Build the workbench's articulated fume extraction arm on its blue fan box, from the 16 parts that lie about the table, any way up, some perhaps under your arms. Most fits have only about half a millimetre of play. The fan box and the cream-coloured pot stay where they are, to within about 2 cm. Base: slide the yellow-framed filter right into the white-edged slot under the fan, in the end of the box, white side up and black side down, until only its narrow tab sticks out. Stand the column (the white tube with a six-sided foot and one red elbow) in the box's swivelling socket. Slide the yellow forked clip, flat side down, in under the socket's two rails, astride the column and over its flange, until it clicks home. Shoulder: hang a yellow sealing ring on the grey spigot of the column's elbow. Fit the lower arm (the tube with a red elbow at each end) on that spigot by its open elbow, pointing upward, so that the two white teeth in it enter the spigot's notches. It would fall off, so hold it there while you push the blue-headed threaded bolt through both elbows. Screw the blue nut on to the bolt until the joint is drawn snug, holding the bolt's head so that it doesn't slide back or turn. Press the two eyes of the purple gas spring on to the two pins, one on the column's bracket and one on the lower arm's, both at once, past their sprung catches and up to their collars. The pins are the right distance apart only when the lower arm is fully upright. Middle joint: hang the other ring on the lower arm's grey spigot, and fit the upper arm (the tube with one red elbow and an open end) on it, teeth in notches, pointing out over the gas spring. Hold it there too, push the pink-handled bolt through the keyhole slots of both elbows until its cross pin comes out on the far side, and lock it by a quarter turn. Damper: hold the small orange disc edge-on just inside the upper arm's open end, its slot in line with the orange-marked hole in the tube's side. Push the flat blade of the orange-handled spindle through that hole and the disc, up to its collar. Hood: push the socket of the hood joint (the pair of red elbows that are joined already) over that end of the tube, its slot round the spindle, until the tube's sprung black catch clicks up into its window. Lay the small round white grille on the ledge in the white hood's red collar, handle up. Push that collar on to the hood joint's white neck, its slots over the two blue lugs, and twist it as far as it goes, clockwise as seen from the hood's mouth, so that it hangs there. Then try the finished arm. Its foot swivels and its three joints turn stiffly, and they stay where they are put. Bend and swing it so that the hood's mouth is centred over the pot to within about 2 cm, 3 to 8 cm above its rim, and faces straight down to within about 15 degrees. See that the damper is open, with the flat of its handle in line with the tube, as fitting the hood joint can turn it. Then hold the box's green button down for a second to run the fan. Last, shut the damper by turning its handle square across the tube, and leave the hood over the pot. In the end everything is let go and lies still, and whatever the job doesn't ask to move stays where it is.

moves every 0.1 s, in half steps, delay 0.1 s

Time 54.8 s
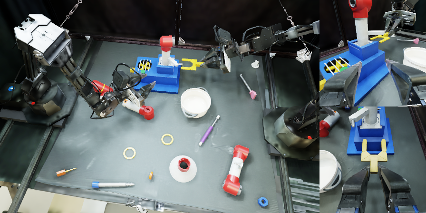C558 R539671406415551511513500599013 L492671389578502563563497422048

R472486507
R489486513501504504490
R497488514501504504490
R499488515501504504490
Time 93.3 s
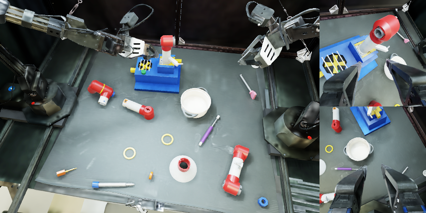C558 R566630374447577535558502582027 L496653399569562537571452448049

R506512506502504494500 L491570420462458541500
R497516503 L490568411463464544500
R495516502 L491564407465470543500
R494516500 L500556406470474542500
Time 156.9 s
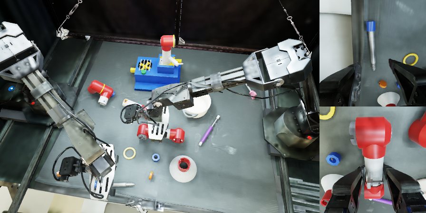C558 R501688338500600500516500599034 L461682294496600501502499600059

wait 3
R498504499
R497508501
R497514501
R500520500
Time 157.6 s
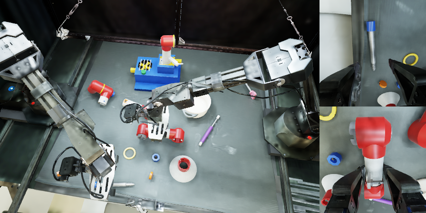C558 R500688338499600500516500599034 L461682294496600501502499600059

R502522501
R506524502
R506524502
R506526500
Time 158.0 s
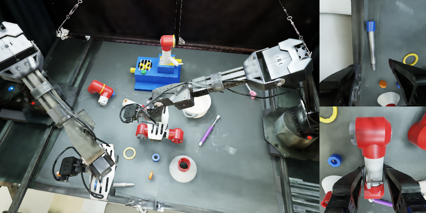C558 R499688338498600501516500599034 L461682294496600501502499600059

R506526500
R506522500
R506520500
R506520500
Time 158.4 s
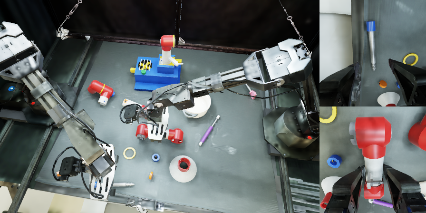C558 R500690338498600500516500599034 L461682294496600501502499600059

R504514499
R502508501
hold
hold
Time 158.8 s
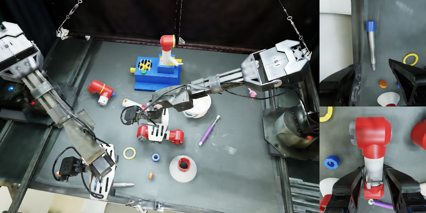C558 R500691338499600500516500599034 L461682294496600501502499600059

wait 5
L498520499498500499495
L497536501499498497495
L495540502501498498494
L495542502502498501494
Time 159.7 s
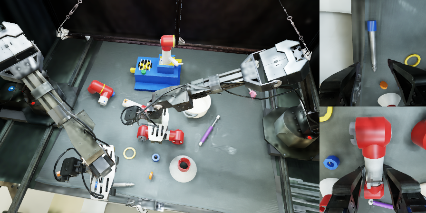C558 R500691338499600500516500599034 L462684293498600499502501600053

L494542504504498501494
L495540502502500501494
L495530502501500503494
L494528504503500503494
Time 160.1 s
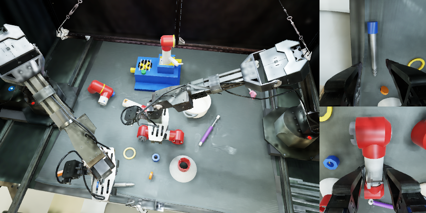C558 R500691338500600500516500599034 L461688293498600499501501600046

L494528504503500503494
L494528504503500503494
L494528504503500503494
L494522504502500501494
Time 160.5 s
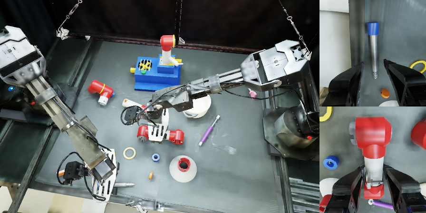C558 R500691338500600500516500599034 L461691293498600499501501600037

L494524504502500501495
L496524505
L494522504
L496518505
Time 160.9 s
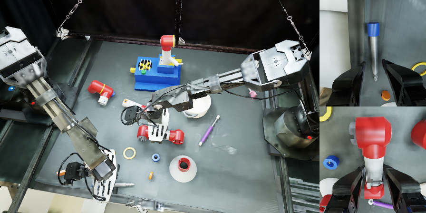C558 R500691338500600500516500599034 L461692293499600499501501600032

L496516505
L496514505
L494514504
L496514505
L497512503
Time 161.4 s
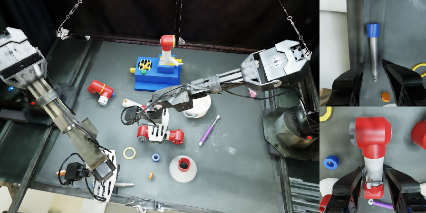C558 R500691338500600500516500599034 L461693293498600500501500600032

L496506501
L498504499
hold
hold
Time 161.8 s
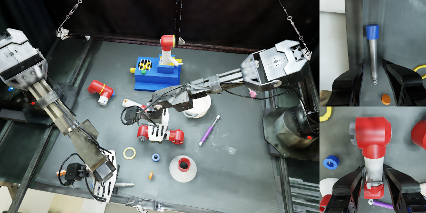C558 R500691338500600500516500599034 L461694294498600500501500600032

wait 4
L499500502499500502469
L500498500500500500469
L501500503502500501484
L500498500500500500489
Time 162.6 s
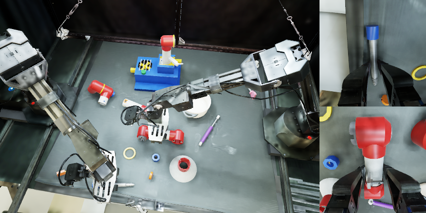C558 R500691338500600500516500599034 L460695294497600500501500600012

L500500500500500500489
L503498499500500500489
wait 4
R500500500500500500515
R500502500499502502515
R500500500500500500512
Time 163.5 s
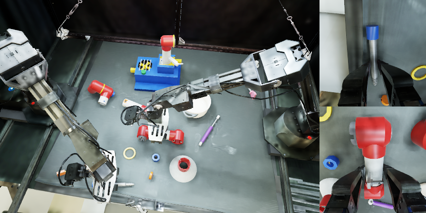C558 R500691338499600501516500599040 L460695294497600501501499600012

hold
R503500497
hold
hold
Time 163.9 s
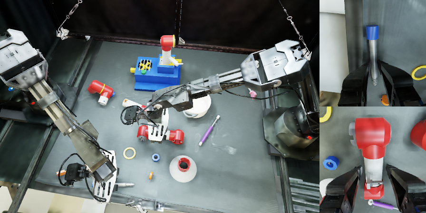C558 R500691338499600501516500599046 L460695294497600501501499600012

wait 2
R501492498
R501484498
R500476500
R496468499
R494460500
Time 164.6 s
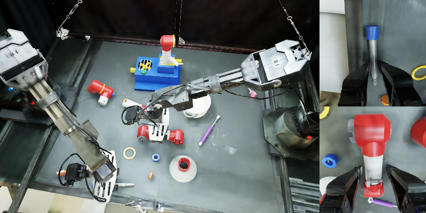C558 R501691338501600501516499599046 L460695294497600501501499600012

R494458500
R494458500
R492458499
R494460498
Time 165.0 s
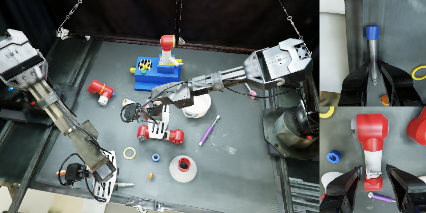C558 R501686338502600501516499599046 L460695294497600501501499600012

R496462499
R499462496501502504500
R503464492499504504500
R507464488499506504500
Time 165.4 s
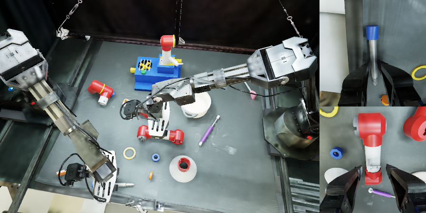C558 R501682338501600501517499598046 L460695294497600501501499600012

R512468485499506504500
R516472485
R518476481499504502500
R518476481
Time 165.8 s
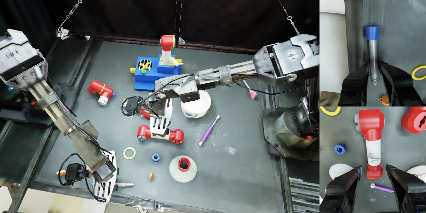C558 R503678337500600500521500598046 L460695294497600501501499600012

R518478481500504500500
R519478482
R521480482498504499500
R521480482500504500500
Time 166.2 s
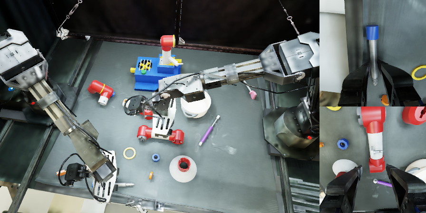C558 R506675335500600500524500597046 L460695294497600501501499600012

R521478484500504500500
R521480482500504500500
R521480482
R521480484499504502500
